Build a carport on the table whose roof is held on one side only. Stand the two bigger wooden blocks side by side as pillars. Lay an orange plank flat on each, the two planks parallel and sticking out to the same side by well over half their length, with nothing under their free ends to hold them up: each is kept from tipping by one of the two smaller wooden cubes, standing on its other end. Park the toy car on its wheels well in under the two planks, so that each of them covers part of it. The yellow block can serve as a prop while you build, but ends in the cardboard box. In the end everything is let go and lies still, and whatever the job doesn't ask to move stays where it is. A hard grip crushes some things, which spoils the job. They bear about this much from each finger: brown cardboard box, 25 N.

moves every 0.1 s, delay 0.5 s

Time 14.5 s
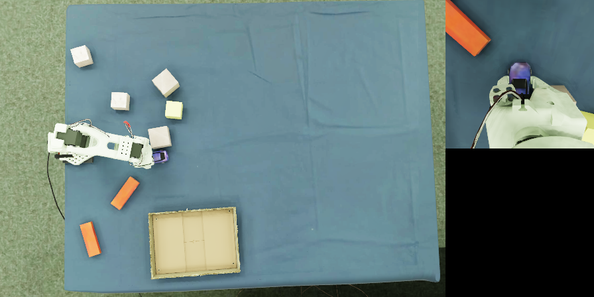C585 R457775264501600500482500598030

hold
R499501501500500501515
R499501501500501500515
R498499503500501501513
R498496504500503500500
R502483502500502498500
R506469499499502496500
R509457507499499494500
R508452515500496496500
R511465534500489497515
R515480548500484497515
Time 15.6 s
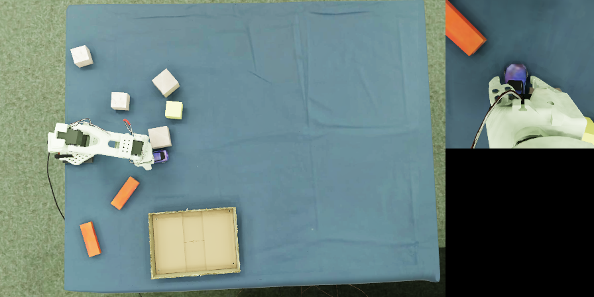C585 R455774266496600501479499598044

R514495557501483498524
R515501560501484496517
R511503562502485496511
R508502563504487494500
R504503557506490492500
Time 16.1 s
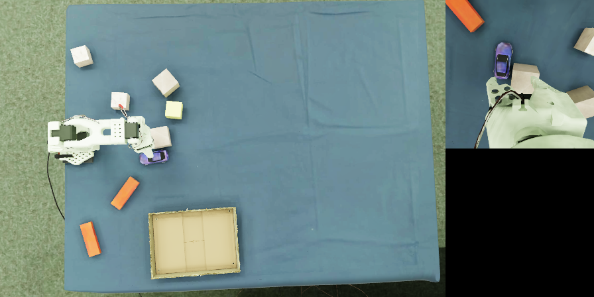C585 R461757279500600500462500593056

R504502552509492491500
R503506529505496496500
R501510508500500501500
R502506500
R503499500
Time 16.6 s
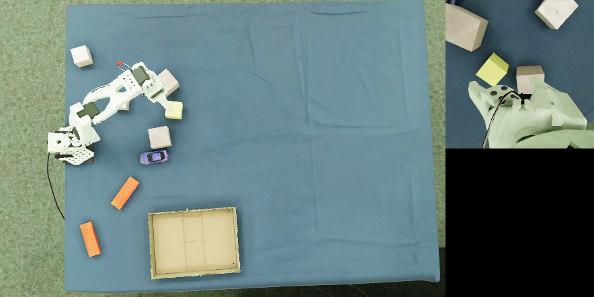C585 R465760310506600505437500578072

R503496500502503499500
R502496500501502499500
R502497500
R502498499
R501498499
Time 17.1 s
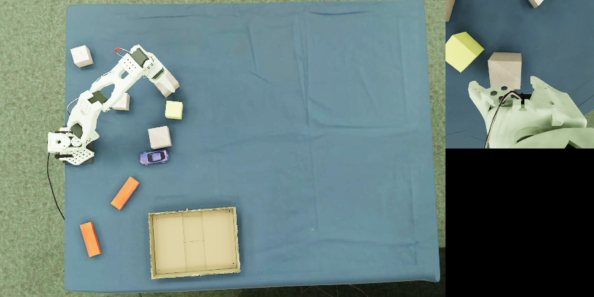C585 R465764318507600506433500574072

hold
hold
hold
hold
hold
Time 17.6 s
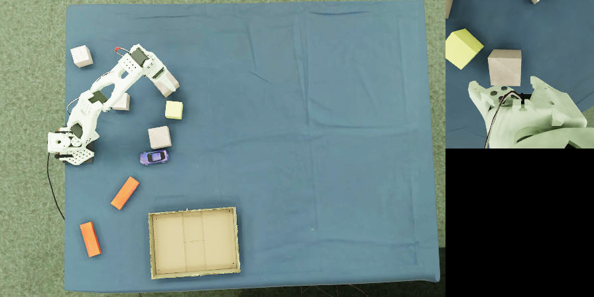C585 R466763319508599508433500574072

R500500499
R500501499499501501500
R501509500
R503516501498501502500
R502519497496500504500
R501518494496499504500
R503507495499499501485
R505502495500499500485
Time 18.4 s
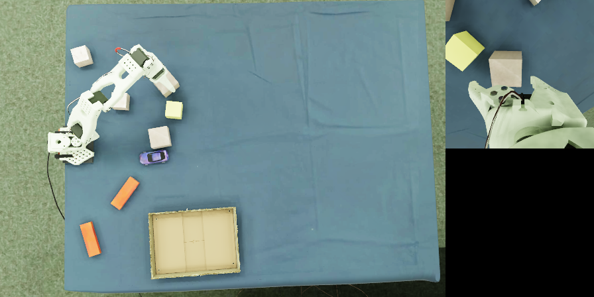C585 R466764318507599507434500575072

R503500497500498500489
hold
hold
hold
R500501501500498500460
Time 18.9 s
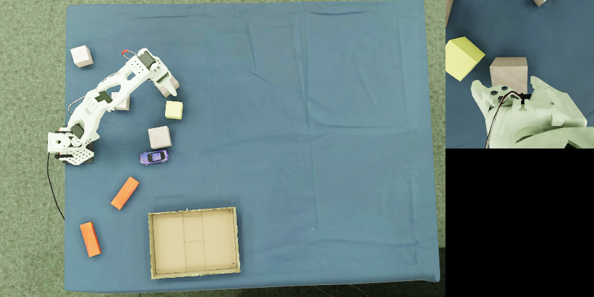C585 R467770316503600502437500578060

R500501501500499500460
R500501501500499500460
R500501500500499500460
R500501500500500500460
R499496499
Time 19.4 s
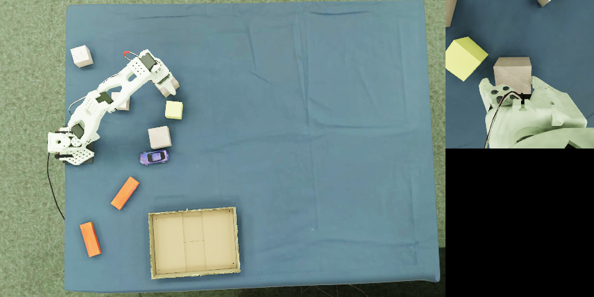C585 R468769315503600503436500577049

R498490499
R500482499503500496490
R503474500507501492490
R503482501505501494490
R501493501502500497490
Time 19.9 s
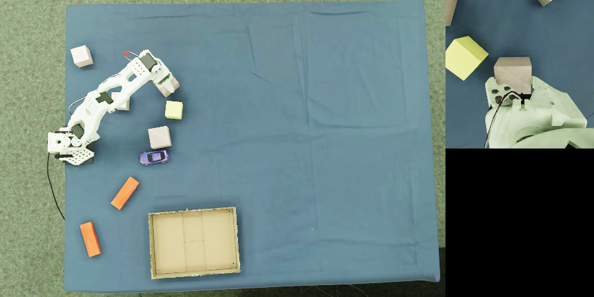C585 R468770315503600503436500577049

R501497500
R501497500
R502496501
R502496500
R501497500
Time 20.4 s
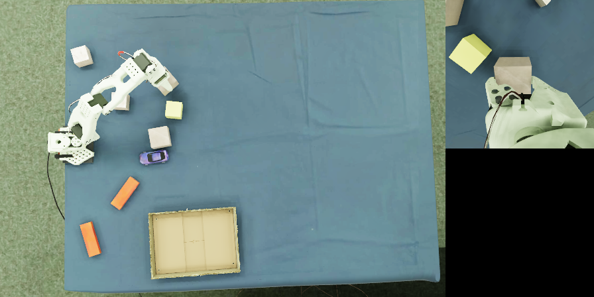C585 R467763315508600506436500577049

R501498500
hold
hold
hold
hold
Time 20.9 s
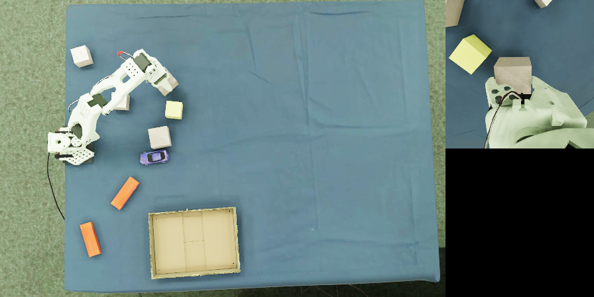C585 R467763315509599507436500577049

R499496499
R499491498501501499490
R495482482501505499490
R491476467500509501490
R485482452497514504490
R479489445496516506490
R472495444498519504490
R467497448499520502490
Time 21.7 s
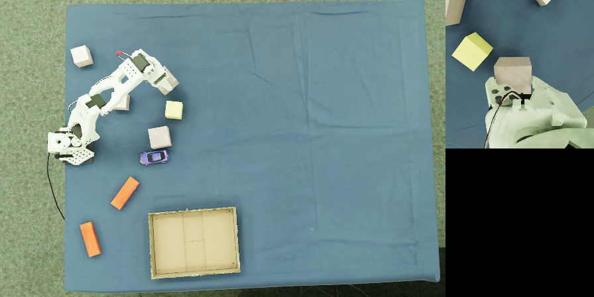C585 R467758313511599509437500578049

R469504458499518502490
R472510468499516503490
R485528482498510507490
R499543494498505508490
R501539498499502507490
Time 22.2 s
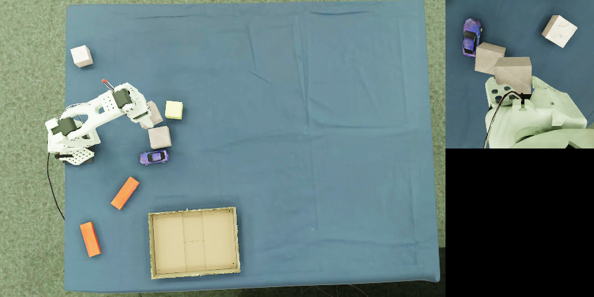C585 R456752286510599504465500594049

R499529497499502504490
R501518499
R500512500
R500506500
R498503500
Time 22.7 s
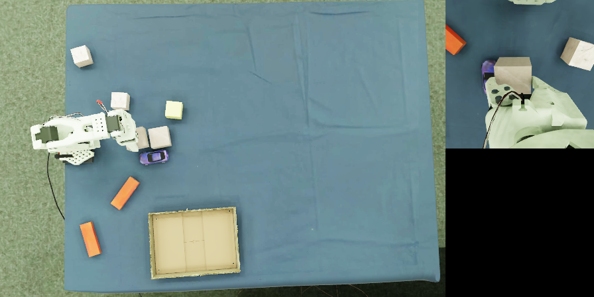C585 R450765277504600501480500598049

R498503500
R498502500
R498503500
R498503500
R498502500
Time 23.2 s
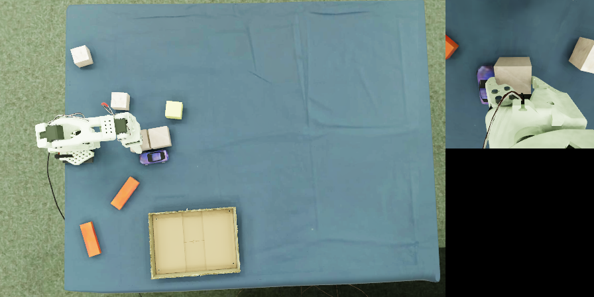C585 R452770277505600501482500598049

R499502500
R499502500
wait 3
R499501501500500500514
R499501501500500500513
R499498503500501500512
R502492506
R502482505501497497500
R505471503501496495500
R511469507500483497500
R516471512499472500500
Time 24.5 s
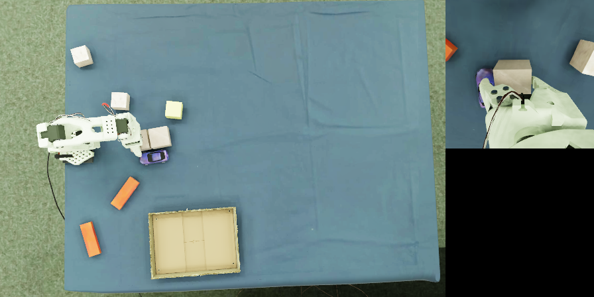C585 R451771277502600500481500598061

R523484518499461499500
R529495522500455497500
R526503523500457498500
R525504523500461497500
R518503517500471498500
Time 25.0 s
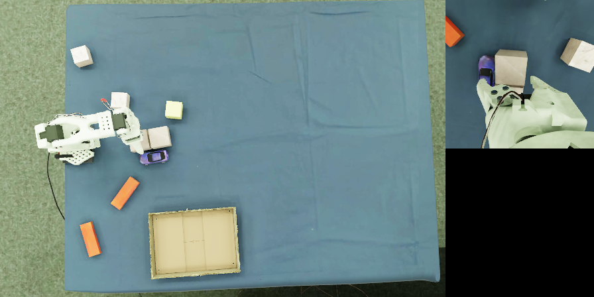C585 R454760280501600500461500592061

R512502512500480499500
R506499507500489499500
R503497504501496498500
R501495502
R500496502
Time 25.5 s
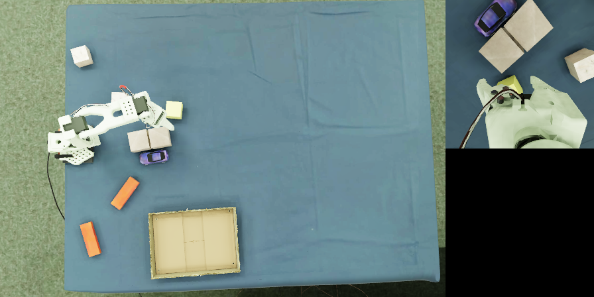C585 R466763289500600500411500545061

R500496502
R501496502
R501497501
R500497501
R500498500
hold
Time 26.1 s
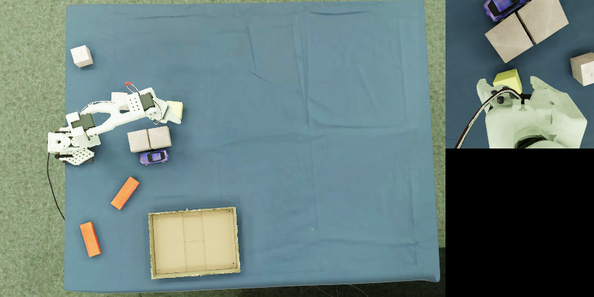C585 R467763291500600500407500538061

hold
hold
R502501505500493501500
R505502509499485502500
R510510514500481500500
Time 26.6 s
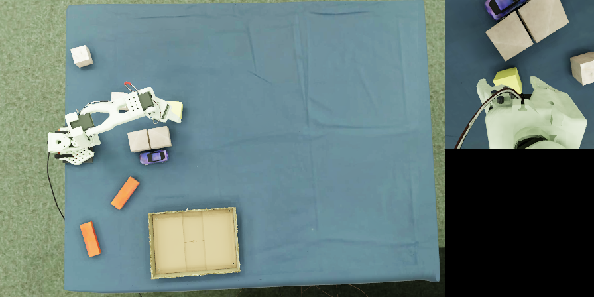C585 R467763291501600501407501537061

R514519515500480498500
R508525507500488501500
R499526498498498504500
R501516495499501503487
R506505496500502501487
R506500498500502500490
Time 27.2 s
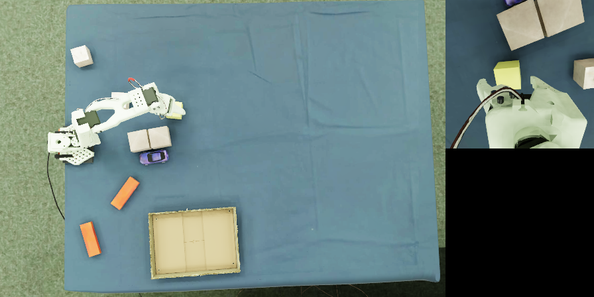C585 R471766296502600501401502512061

R502501498
R500502498
R500502498
R500502498
R500502498
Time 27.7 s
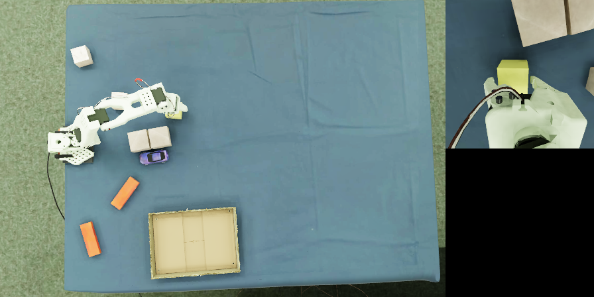C585 R473771296502600501400502509049

hold
hold
hold
hold
R500500500500500500478
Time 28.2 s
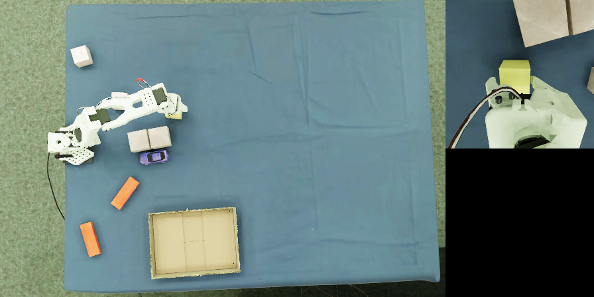C585 R473772296501600500400501509049

R500500500500500500478
R500500500500500500485
R500500500500500500494
R500500500500500500494
R500500500500500500494
